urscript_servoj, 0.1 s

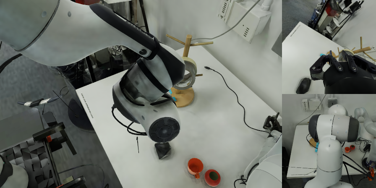R joints -8 14 -7 -131 80 121 -6, 573 39 259, 38 76 -53, 77 6 63, 46. Camera 288 -407 865, 29 55 -78, 88 -47 0
servoj([-0.1377, 0.2429, -0.1147, -2.2788, 1.3995, 2.1080, -0.1010])
rq_move(120)

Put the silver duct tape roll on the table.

servoj([-0.1767, 0.3652, -0.1116, -2.1995, 1.5416, 2.0500, -0.1368])
rq_move(121)
